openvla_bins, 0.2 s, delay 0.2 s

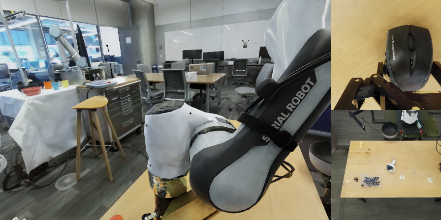R 21 317 405, 6 94 33, -88 21 -44, 71. Camera 469, -5 -94 -33

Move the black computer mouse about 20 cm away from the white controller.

128 131 129 129 128 128 94
